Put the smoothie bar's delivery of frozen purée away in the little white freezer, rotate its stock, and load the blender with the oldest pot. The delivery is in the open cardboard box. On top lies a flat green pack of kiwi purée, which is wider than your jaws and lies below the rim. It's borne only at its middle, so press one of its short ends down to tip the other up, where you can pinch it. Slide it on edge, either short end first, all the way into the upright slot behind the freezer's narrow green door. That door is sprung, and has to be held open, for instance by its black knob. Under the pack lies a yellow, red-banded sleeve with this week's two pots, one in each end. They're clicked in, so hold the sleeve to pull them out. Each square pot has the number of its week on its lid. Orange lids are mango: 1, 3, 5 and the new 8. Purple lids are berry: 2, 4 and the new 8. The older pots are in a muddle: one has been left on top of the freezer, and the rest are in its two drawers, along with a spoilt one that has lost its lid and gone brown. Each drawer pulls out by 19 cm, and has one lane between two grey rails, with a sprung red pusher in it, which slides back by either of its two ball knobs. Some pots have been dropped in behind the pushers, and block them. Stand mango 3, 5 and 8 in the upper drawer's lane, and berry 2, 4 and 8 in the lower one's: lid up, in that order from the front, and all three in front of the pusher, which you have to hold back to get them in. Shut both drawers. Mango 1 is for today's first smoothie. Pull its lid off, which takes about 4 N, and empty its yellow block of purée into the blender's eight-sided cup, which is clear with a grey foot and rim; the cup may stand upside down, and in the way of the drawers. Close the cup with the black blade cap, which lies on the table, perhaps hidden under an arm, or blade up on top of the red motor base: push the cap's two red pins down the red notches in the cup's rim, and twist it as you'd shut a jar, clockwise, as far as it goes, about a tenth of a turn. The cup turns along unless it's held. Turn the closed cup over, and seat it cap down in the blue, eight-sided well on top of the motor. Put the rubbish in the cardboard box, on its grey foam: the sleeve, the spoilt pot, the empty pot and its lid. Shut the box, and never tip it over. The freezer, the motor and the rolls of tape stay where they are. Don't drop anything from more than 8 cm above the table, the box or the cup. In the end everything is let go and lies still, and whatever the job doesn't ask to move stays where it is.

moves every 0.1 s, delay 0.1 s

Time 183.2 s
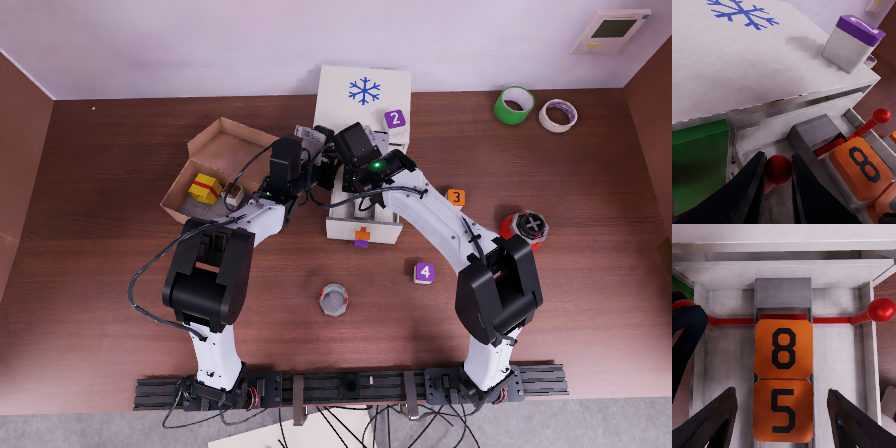C569 R519696355504587549599502489059 L505697371566535566575467443017

R527476498
R539490495500500501500
R543500491
R540509490498498499500
R539513488497497499500
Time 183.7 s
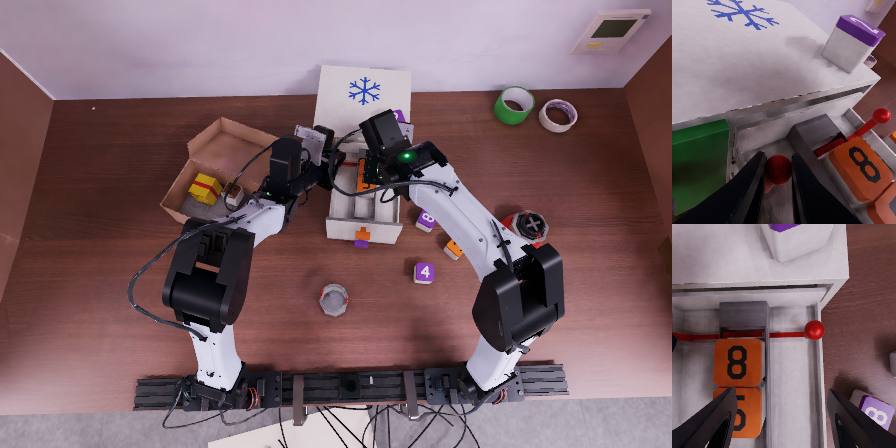C569 R531692356503587550599504487059 L505697371566535566575467443017

R539513489497497499500
R538511489498497500500
R537511489498497500500
R537512488498497500500
R536513488498497500500
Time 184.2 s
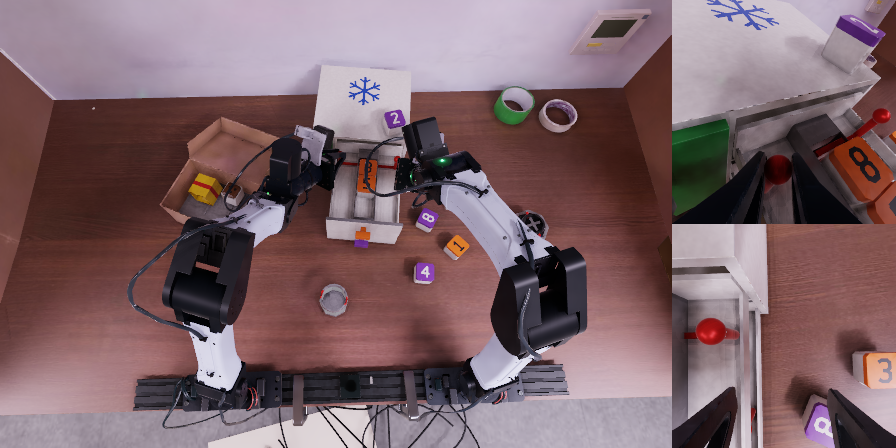C569 R548700355505589546599502487059 L505697371566535566575467443017

R536515488498496500500
R534515489498496500500
R531514488498496500500
R520508489499496500500
R516507489499496500500
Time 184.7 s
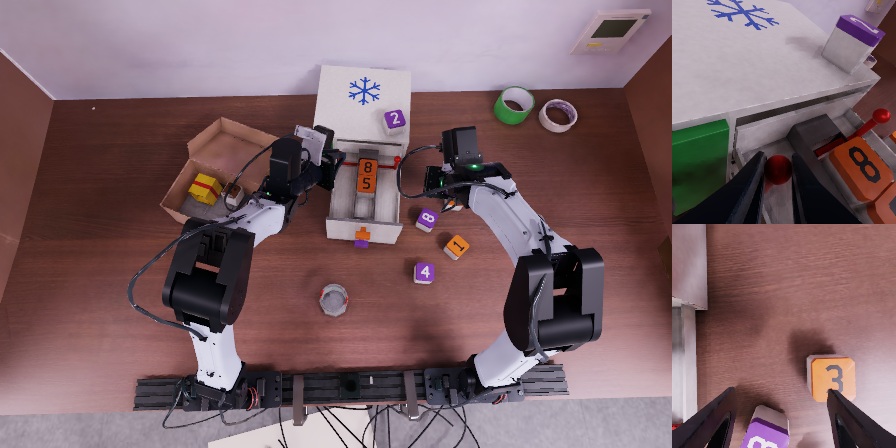C569 R564708354505590543599500487059 L505697371566535566575467443017

R514506491499497500500
R515506490
R513506490
R509507490
R507506490
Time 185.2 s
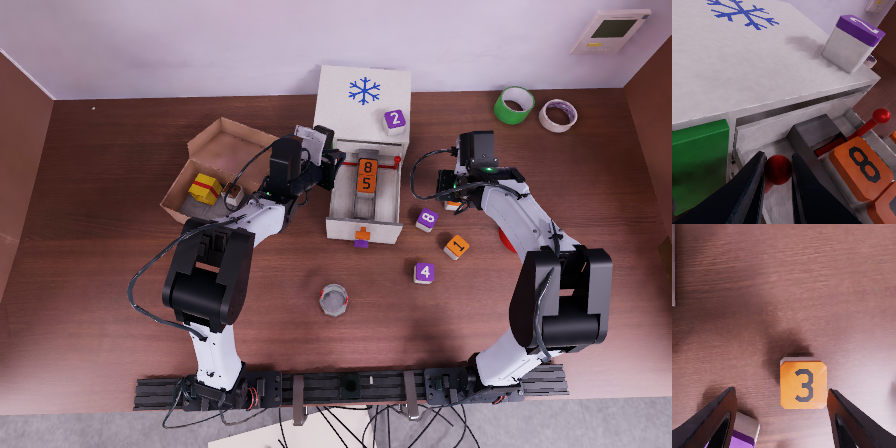C569 R570710354505590543599500488059 L505697371566535566575467443017

R506506491498498501500
R506507490
R506507490
R505508490
R502508490
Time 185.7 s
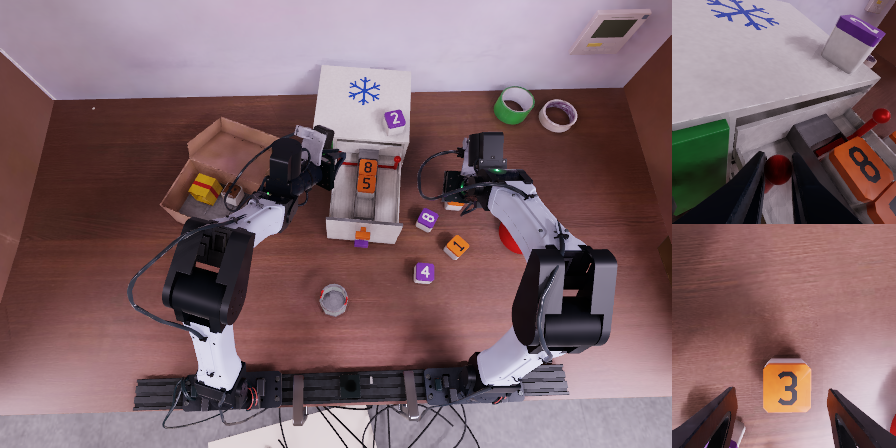C569 R574711354505590543599500489059 L505697371566535566575467443017

R500508490
R499507490
R499507490
R499507490
R498507490
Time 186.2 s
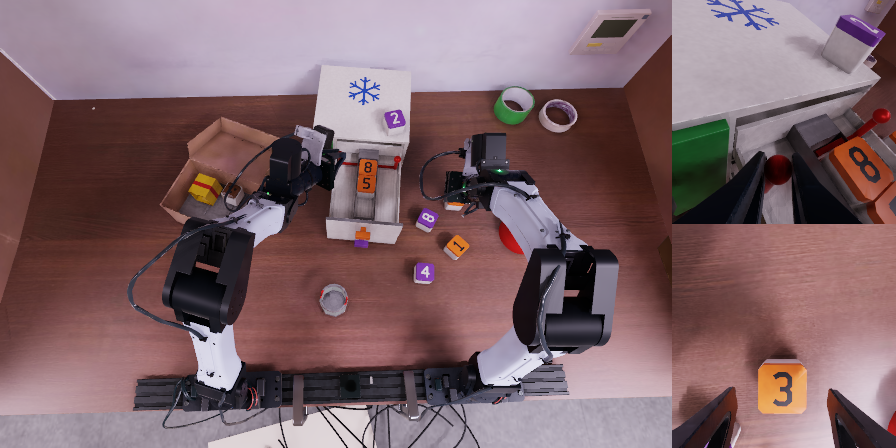C569 R574711353504590543600500490059 L505697371566535566575467443017

R499504493
R499500497
R500497499
R500497500
R500496500
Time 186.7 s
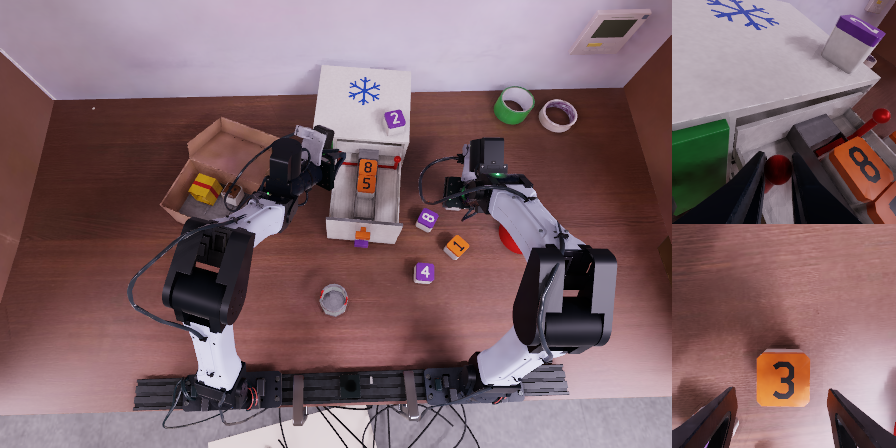C569 R574714351504591540600500490059 L505697371566535566575467443017

R500496500
R500496500
R500497501
hold
hold
hold
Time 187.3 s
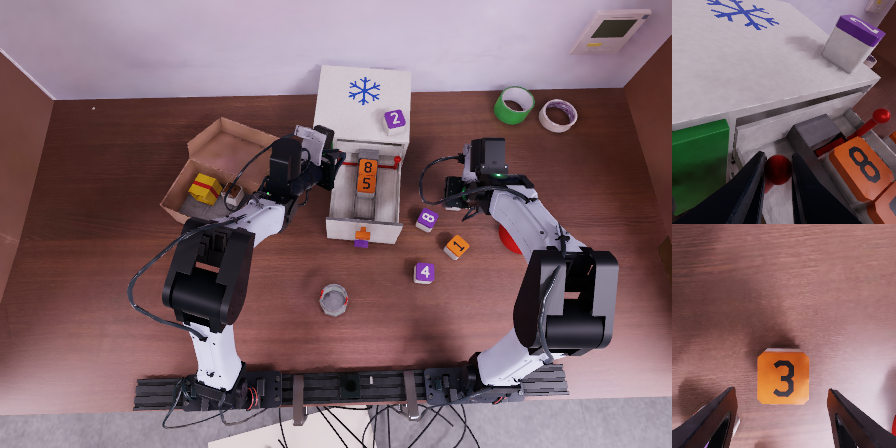C569 R574713351504591541600500490059 L505697371566535566575467443017

R500506503
R501511505
R501516505
R501519501497501499500
R501523498495501499500
R501525496494501499500
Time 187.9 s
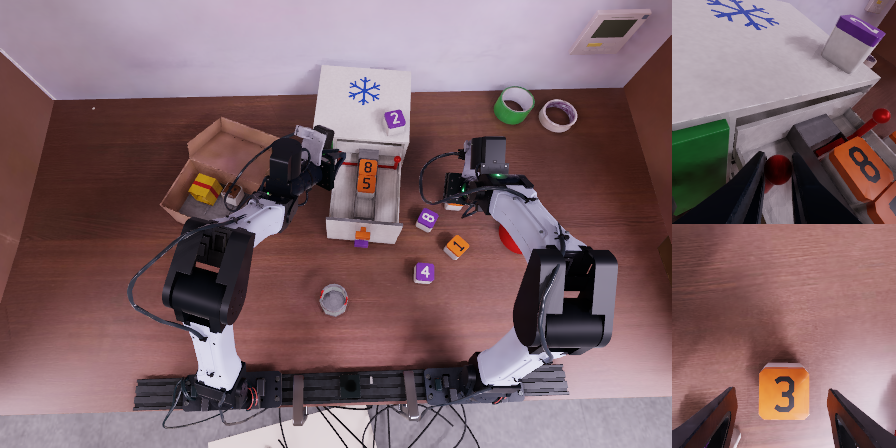C569 R574712354504589545600501490059 L505697371566535566575467443017

R500526496495500500500
R500526496495500500500
R500526495495500500500
R500524496495500499500
R501520495495501499500
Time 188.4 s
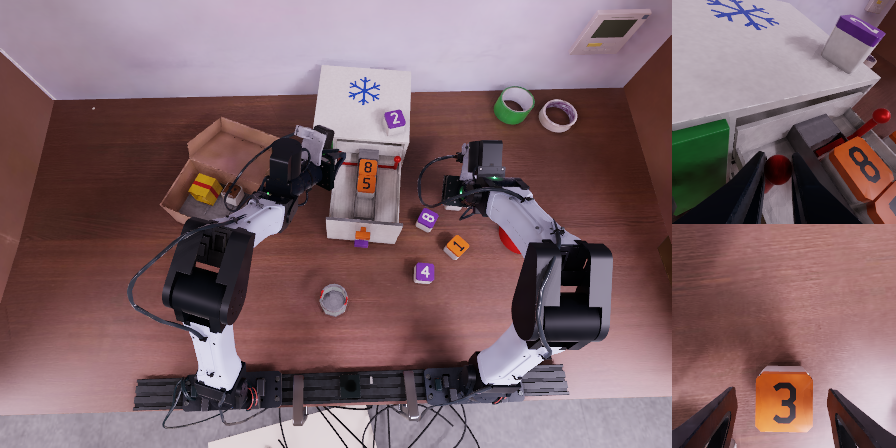C569 R574716354504589545600501490059 L505697371566535566575467443017

R501518496495501499500
R500517496495500500500
R500516496495500500500
R500516496495500500500
R500512497496500500500
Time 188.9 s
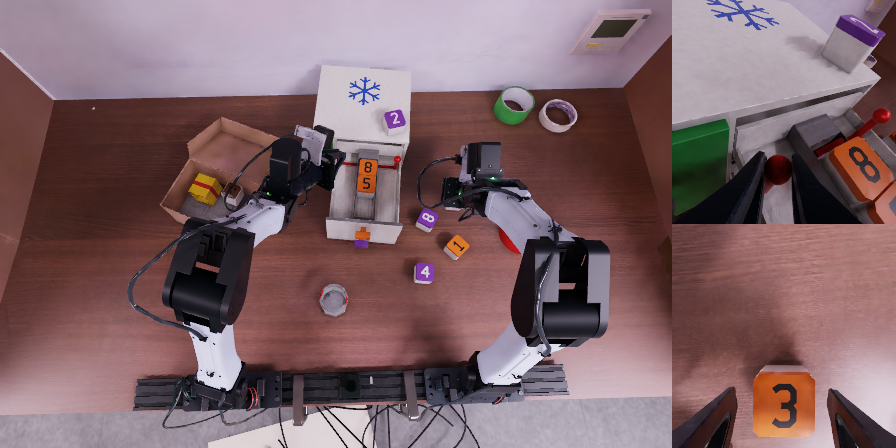C569 R574718354504590543600501490059 L505697371566535566575467443017

R500506498
R500502499
hold
hold
R500500500500500500461
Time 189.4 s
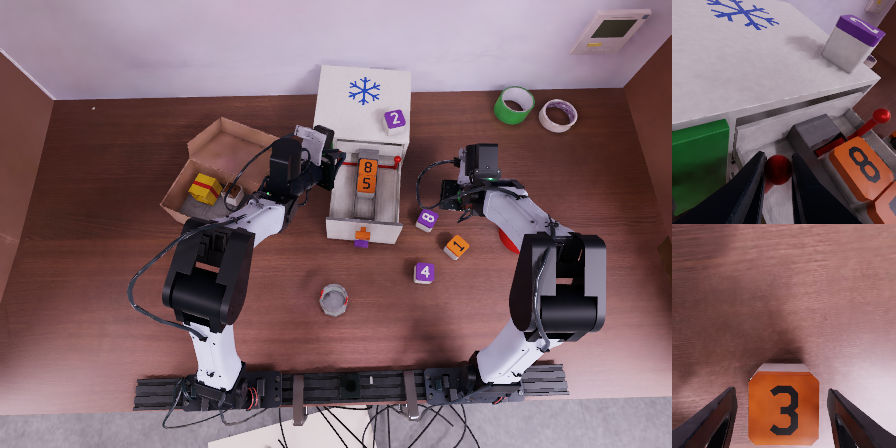C569 R574721353504591541600500490059 L505697371566535566575467443017

R500500501500500500461
R500500501500500500481
R500500501500500500481
R500500501500500500481
R500482507504500500490
R500465514507500499490
R489450510507500500490
